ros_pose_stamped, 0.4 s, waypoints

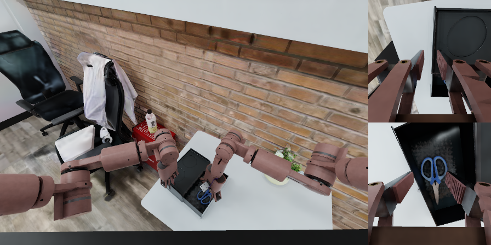R 369 -114 81, 1 6 -100, 86 51 4, 57. L 397 62 115, -3 -2 -100, 77 -64 -1, 23. Base. Camera 58 1 839, 72 0 -69, -1 -100 0
right_pose: {position: {x: 0.3692, y: -0.1138, z: 0.0809}, orientation: {x: -0.495, y: -0.868, z: -0.027, w: 0.010}}
right_gripper: {position: 0.0565}
left_pose: {position: {x: 0.3974, y: 0.0619, z: 0.1146}, orientation: {x: 0.904, y: 0.427, z: -0.018, w: 0.003}}
left_gripper: {position: 0.0231}
base: {forward: 0.0000, left: 0.0000, turn_left: 0.000}

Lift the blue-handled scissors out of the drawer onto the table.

right_pose: {position: {x: 0.3707, y: -0.1050, z: 0.0811}, orientation: {x: -0.450, y: -0.893, z: -0.002, w: -0.002}}
right_gripper: {position: 0.0619}
left_pose: {position: {x: 0.3972, y: 0.0621, z: 0.1144}, orientation: {x: 0.904, y: 0.426, z: -0.018, w: 0.003}}
left_gripper: {position: 0.0236}
base: {forward: -0.0001, left: 0.0000, turn_left: 0.000}
